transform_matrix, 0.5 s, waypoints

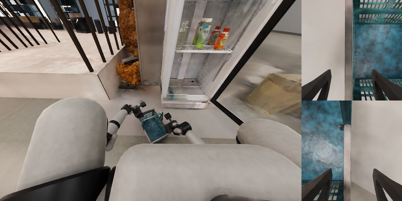R 419 -88 135, 48 24 -85, 47 -88 2, 57. L 552 150 129, 23 -47 -85, -88 -47 2, 57. Base. Camera 66 59 813, 70 0 -71, 0 -100 0
right matrix: 0.742 0.471 0.476 0.419 0.407 -0.882 0.239 -0.088 0.533 0.016 -0.846 0.135; gripper: 0.057
left matrix: 0.414 -0.881 0.232 0.552 -0.745 -0.473 -0.470 0.150 0.524 0.022 -0.852 0.129; gripper: 0.057
base: 0.000 0.000 0.000

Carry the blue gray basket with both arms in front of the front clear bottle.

right matrix: 0.744 0.471 0.474 0.417 0.405 -0.882 0.240 -0.087 0.531 0.014 -0.847 0.113; gripper: 0.058
left matrix: 0.413 -0.880 0.234 0.553 -0.745 -0.475 -0.469 0.152 0.524 0.019 -0.852 0.109; gripper: 0.058
